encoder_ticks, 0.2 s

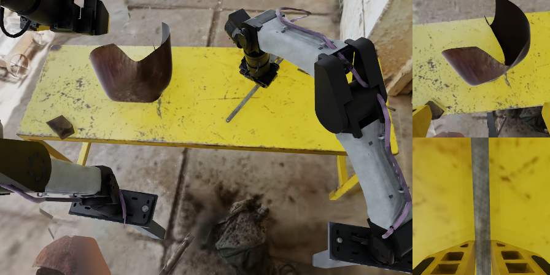R joints 40 143 122 -63 15 69, 413 -17 25, 24 -13 -96, -49 -87 0, 12. L joints 13 76 98 -83 6 10, 276 353 328, 50 0 -87, 1 -100 1, 94. Camera -116 -4 718, 42 15 -89, 17 -98 -8
2503,3675,3432,1335,2214,2828,12,2193,2918,3167,1107,2121,2167,94

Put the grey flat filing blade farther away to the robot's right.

2502,3666,3481,1273,2215,2828,0,2193,2918,3167,1107,2121,2167,94
